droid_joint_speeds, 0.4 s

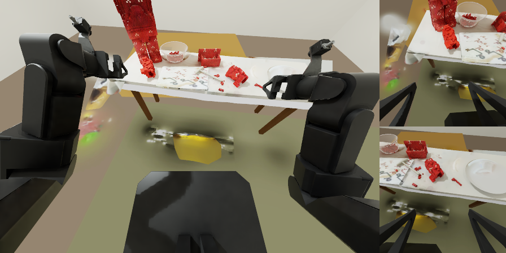R joints -15 26 -3 -128 -24 -12 89, 527 -293 145, 78 2 -62, 3 -100 0, 99. L joints 30 -37 -11 114 33 22 -89, 592 311 159, 70 -3 -71, -3 -100 0, 99. Torso joints 260. Base. Camera 219 27 397, 50 -1 -87, 0 -100 1

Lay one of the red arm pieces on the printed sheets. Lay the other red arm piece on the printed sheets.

[0.00, 0.00, 0.00, 0.00, 0.00, 0.00, 0.00, 0.01, 0.00, 0.00, 0.00, 0.00, 0.00, 0.00, 0.00, 0.01, 0.000, 0.048, -0.007, 0.012]
